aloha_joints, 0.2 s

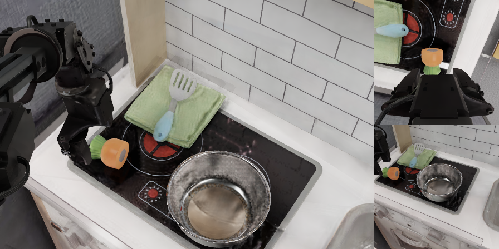R joints 35 14 19 -2 58 108, 262 169 54, 1 -7 -100, -96 -29 1, 50. Camera 37 -147 582, 47 35 -81, 60 -80 0
[0.608, 0.249, 0.333, -0.035, 1.018, 1.885, 0.98]

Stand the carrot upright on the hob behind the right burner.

[0.653, 0.259, 0.324, -0.086, 1.026, 1.938, 1.00]
